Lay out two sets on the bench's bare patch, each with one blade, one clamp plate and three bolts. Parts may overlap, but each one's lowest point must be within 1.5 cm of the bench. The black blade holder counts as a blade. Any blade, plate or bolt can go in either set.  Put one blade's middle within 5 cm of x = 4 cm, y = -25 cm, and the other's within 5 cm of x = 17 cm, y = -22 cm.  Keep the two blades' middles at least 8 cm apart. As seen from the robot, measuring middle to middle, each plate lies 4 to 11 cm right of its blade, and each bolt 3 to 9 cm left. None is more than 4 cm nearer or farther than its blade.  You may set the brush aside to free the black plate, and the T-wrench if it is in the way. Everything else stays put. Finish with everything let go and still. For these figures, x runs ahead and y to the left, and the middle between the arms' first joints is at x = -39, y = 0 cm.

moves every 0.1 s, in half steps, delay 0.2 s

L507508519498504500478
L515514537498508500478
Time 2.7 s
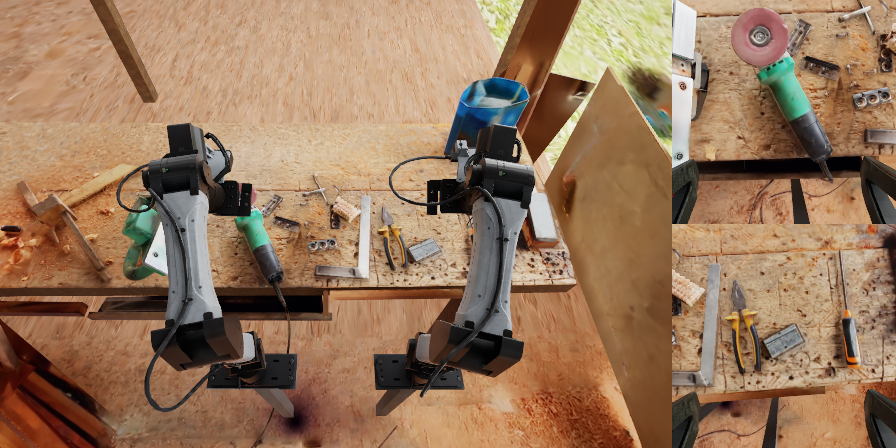C557 R564656364503586551600498496098 L440659364499589546600502499098

L528526569496514501489
L534530592496518501500
L545536618493522503500
L548534637497524504500
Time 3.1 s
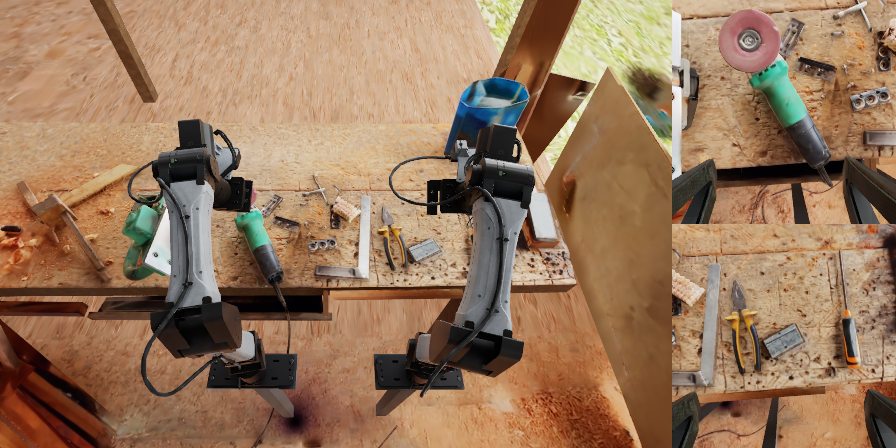C557 R564656364503586551600498496098 L443664371502591542600501494077

L552536646499526504500
L553540644499528504500
L551542641499530506500
L550544637499530506500
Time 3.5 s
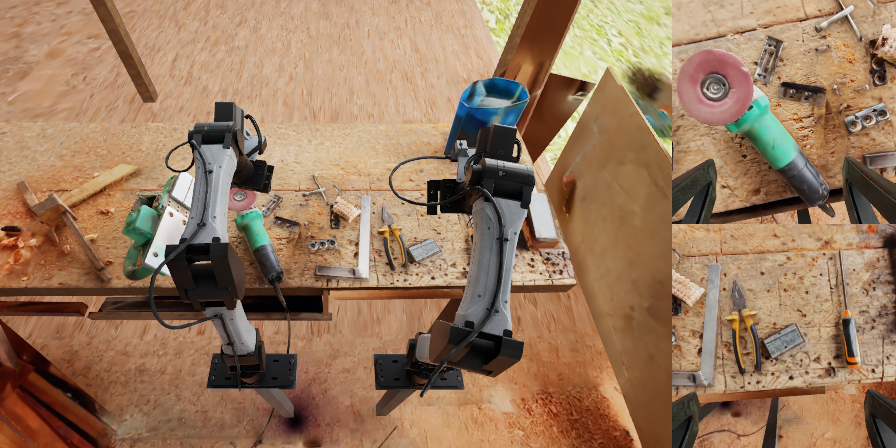C557 R564656364503586551600498496098 L451674392506594534598500481077

L548550625501528504500
L545554616505528505500
L539556601510526504500
L534560592516524504500
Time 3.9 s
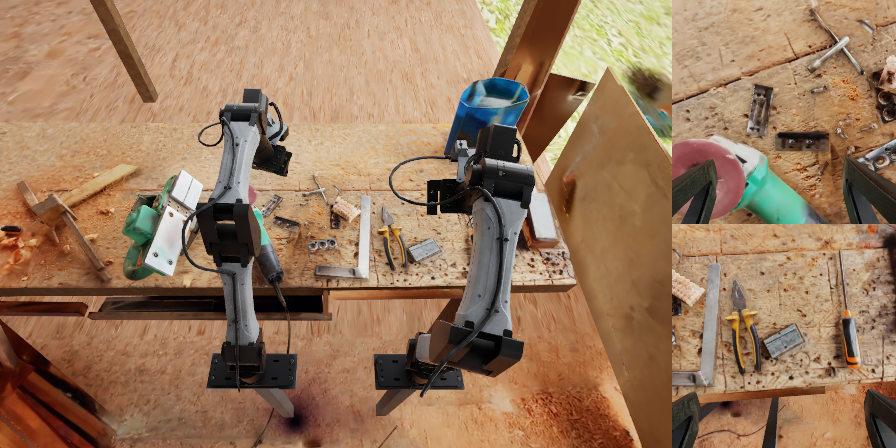C557 R564656364503586551600498496098 L458686415509595529594502467077

L524568566510520504500
L517572545502516502500
L507580519492510501500
L501584508488508500500
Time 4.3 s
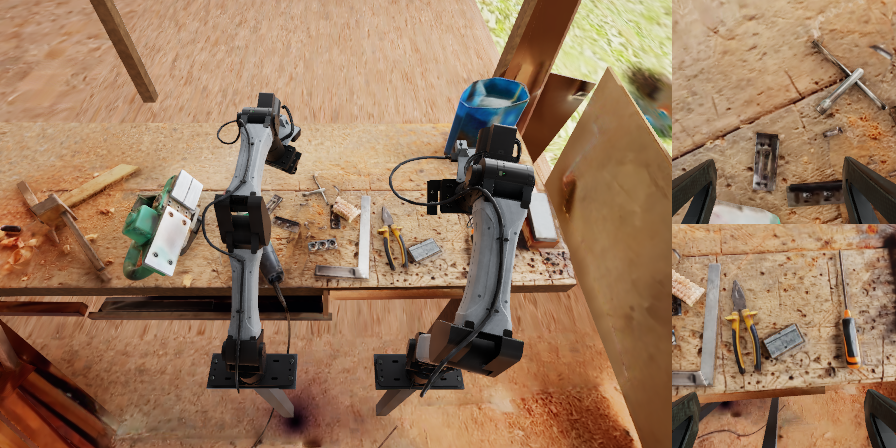C557 R564656364503586551600498496098 L461698428509594532591505458077

L494580497490506500500
L491578495494504499500
L490566486
L486536488
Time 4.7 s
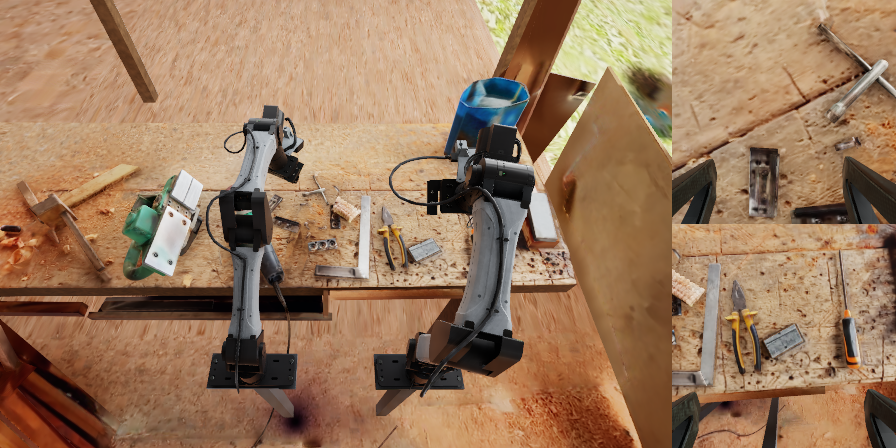C557 R564656364503586551600498496098 L462712429509596526589504455077

L483502493509502497500
L484480500513502496500
L488466502513502496500
L491464505513502496500
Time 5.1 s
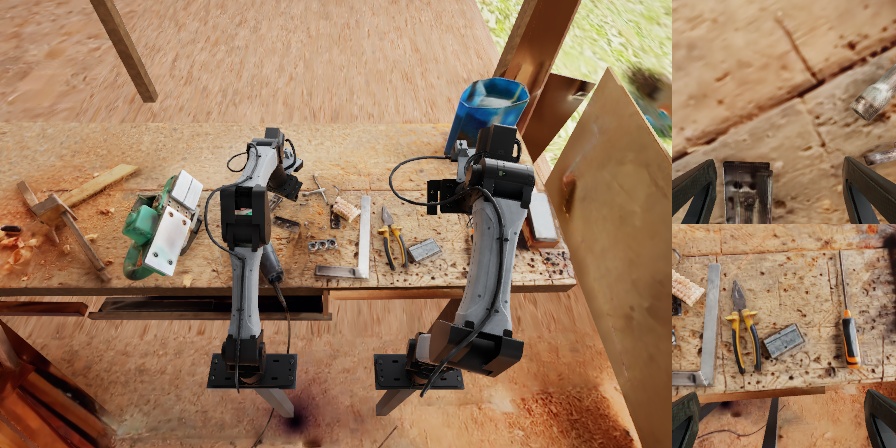C557 R564656364503586551600498496098 L459728425508598520589502454077

L497462508513502496500
L501460508511502496500
L502454510511502496500
L502452512513502496500
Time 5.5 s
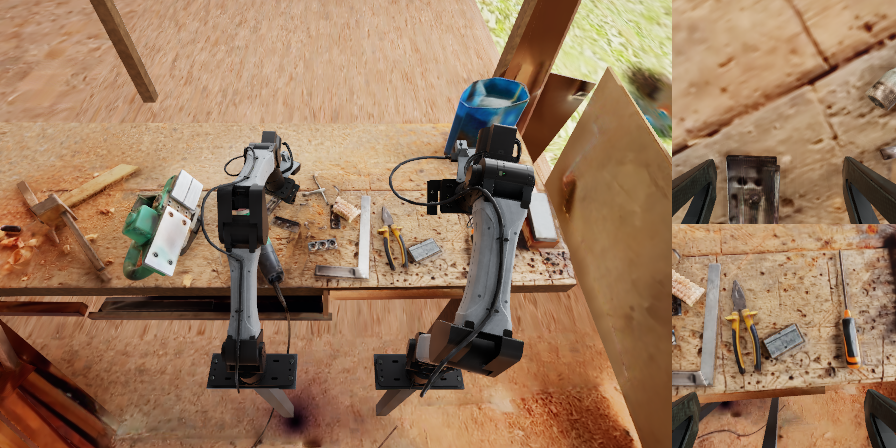C557 R564656364503586551600498496098 L458729424508598520589502454077

L502452512513502496500
L502454512513502496500
L502460510511502496500
L501476506507500497500
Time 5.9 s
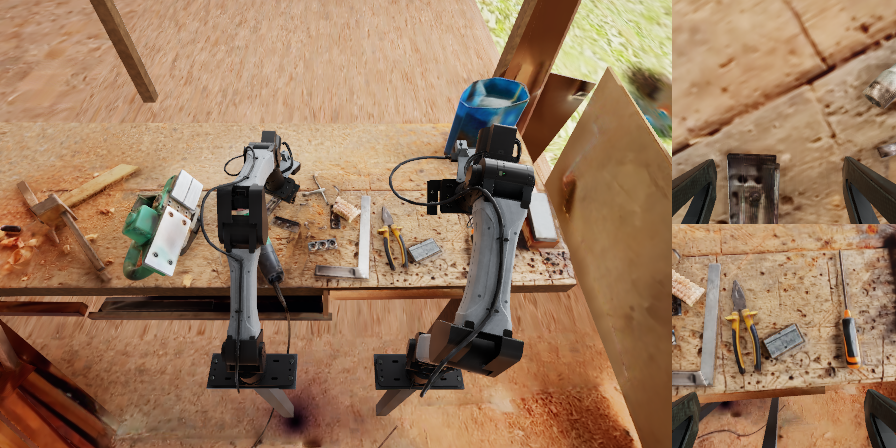C557 R564656364503586551600498496098 L458728425509597522589502454077

L500496502
L500506500
L500506498
L500506498
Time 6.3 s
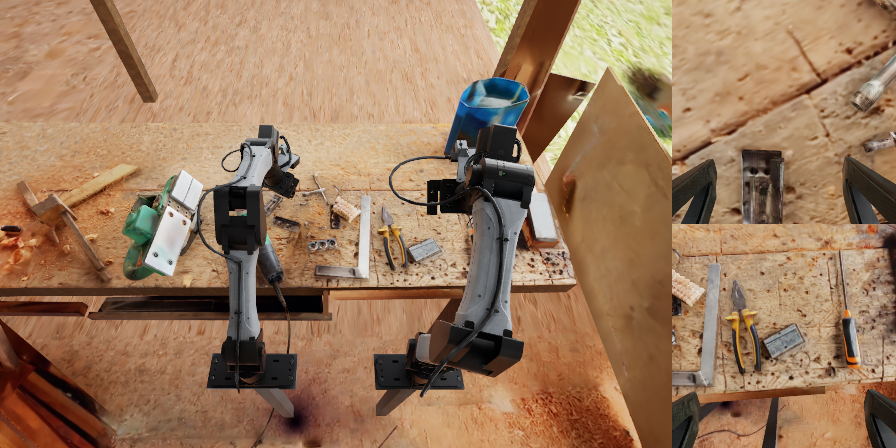C557 R564656364503586551600498496098 L458723426510596526589503454077

L500504500
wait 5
L498512500
L496520499
L494534499
L492540497
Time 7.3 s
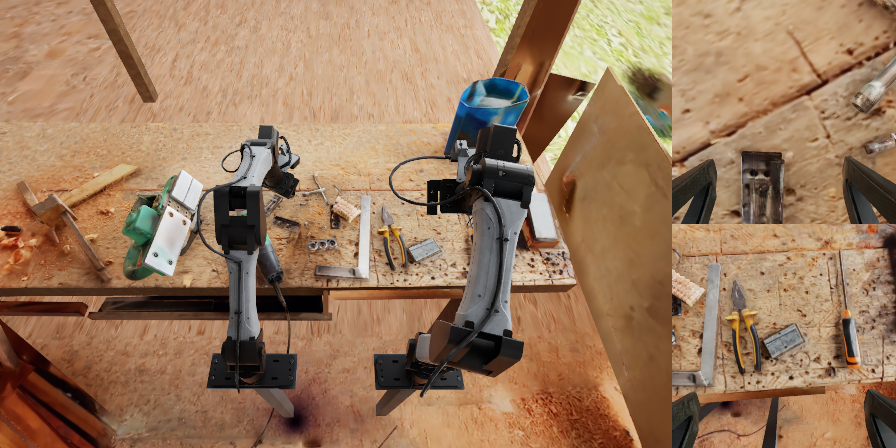C557 R564656364503586550600498496098 L458723426511596527589503454077

L490538488
L485536479494500501500
L482524471
L478506470
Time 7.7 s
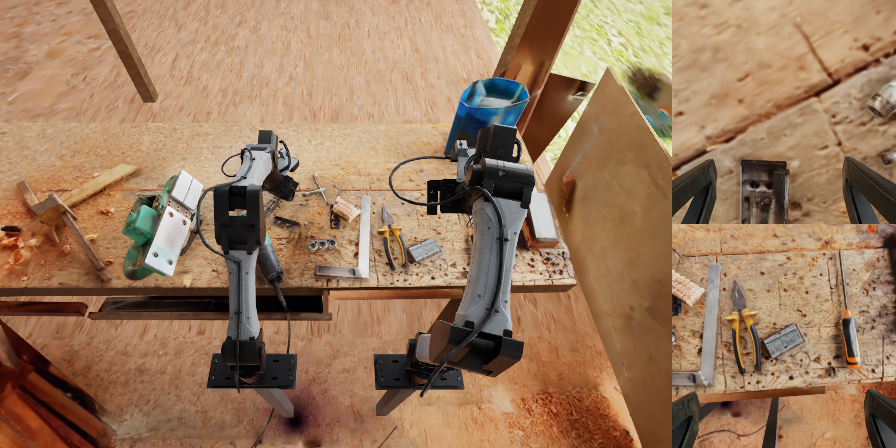C557 R564656364503586550600498496098 L457728426510596527589503454077

L484506475
L489516482
L494522489
L496528489
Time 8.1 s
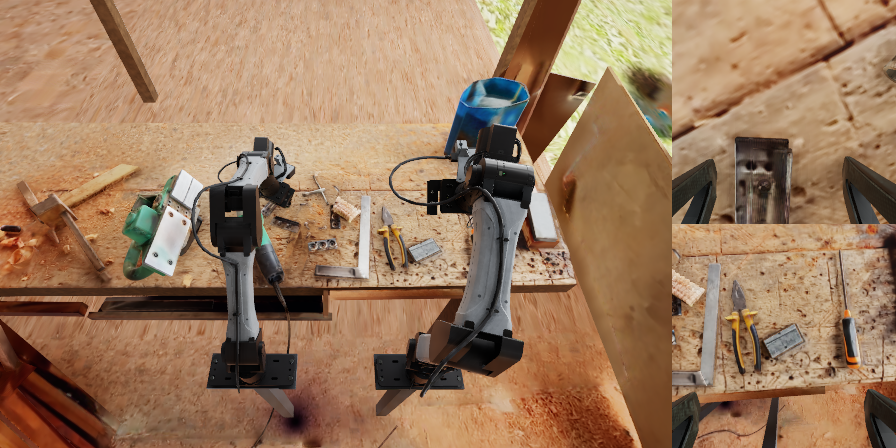C557 R564656364503586550600498496098 L454730422511596526589502455077

L496528489
L494528487493502503500
L494528487493502503500
L494528487493502503500
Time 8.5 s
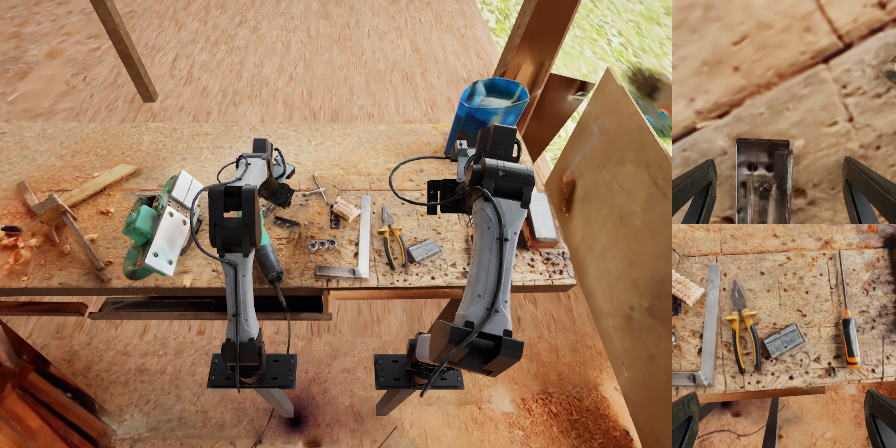C557 R564656364503586550600498496098 L454730423512595528589503454077

L494528487493502503500
L494528487493502505500
L494528487493500505500
L494528487493500505500
